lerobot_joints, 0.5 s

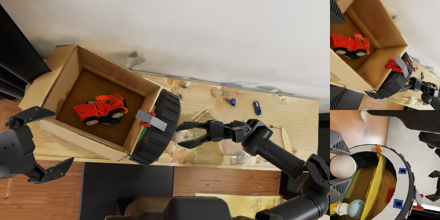R joints -84 -74 125 -112 -55 -40 50, 264 -74 167, -24 96 -16, 96 26 11, 47. L joints -74 123 -31 -133 77 51 -73, 249 302 394, 28 -57 -77, -90 -44 0, 108. Camera 277 230 1019, 9 -27 -96, 8 -96 28
{"right_j1.pos": -83.6, "right_j2.pos": -74.4, "right_j3.pos": 125.3, "right_j4.pos": -112.0, "right_j5.pos": -54.9, "right_j6.pos": -39.9, "right_j7.pos": 50.1, "right_grip.pos": 43, "left_j1.pos": -74.2, "left_j2.pos": 123.1, "left_j3.pos": -31.1, "left_j4.pos": -132.7, "left_j5.pos": 77.1, "left_j6.pos": 50.7, "left_j7.pos": -73.4, "left_grip.pos": 100}

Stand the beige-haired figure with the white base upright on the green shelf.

{"right_j1.pos": -85.5, "right_j2.pos": -71.4, "right_j3.pos": 124.5, "right_j4.pos": -119.6, "right_j5.pos": -50.7, "right_j6.pos": -31.7, "right_j7.pos": 40.3, "right_grip.pos": 0, "left_j1.pos": -74.2, "left_j2.pos": 123.1, "left_j3.pos": -31.1, "left_j4.pos": -132.7, "left_j5.pos": 77.1, "left_j6.pos": 50.7, "left_j7.pos": -73.4, "left_grip.pos": 100}
